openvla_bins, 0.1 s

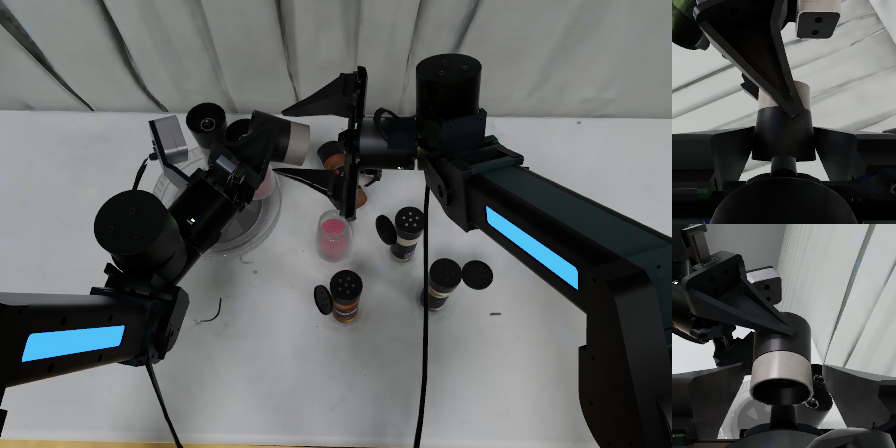R -54 -94 582, -98 -5 22, 9 -97 21, 69. L -76 -94 574, 57 -76 32, -29 18 94, 53. Camera 719, -1 -44 -90

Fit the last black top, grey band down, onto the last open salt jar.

128 128 127 129 127 127 210 128 128 128 128 128 128 97
